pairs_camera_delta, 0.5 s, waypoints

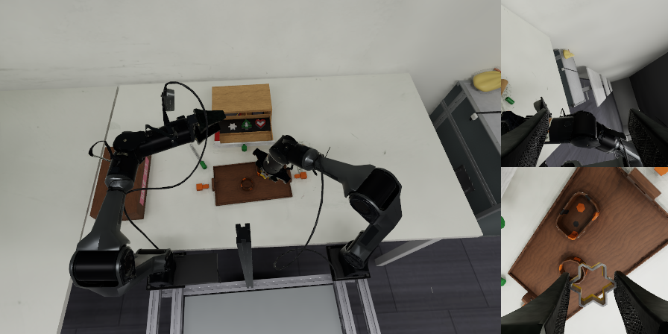R 56 17 952, -16 30 94, 73 67 -9, 39. L -86 -116 710, 89 -33 32, 25 -22 -94, 74. Camera 954, -1 -49 -87

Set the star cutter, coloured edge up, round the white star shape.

R: position x=-31 y=-62 z=-94 rotation rx=-11.8 ry=-22.7 rz=+24.1 grip=-11 | L: position x=+0 y=-3 z=+2 rotation rx=+0.0 ry=-0.1 rz=-0.3 grip=+1
